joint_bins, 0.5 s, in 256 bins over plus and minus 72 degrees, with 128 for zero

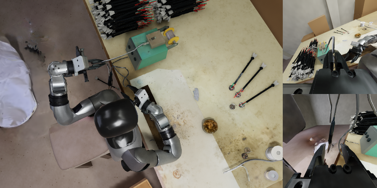R joints -63 -16 60 -21 65 26 22, 74 171 127, -49 87 -8, 87 48 -12, 40. L joints 96 6 124 -16 -102 24 -86, 19 239 331, 95 -9 -30, -19 -93 -32, 4. Camera 14 -166 1153, 11 27 -96, 93 -38 0

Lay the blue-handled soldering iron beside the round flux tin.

129 164 133 148 128 133 108 124 128 128 128 128 128 128 128 0
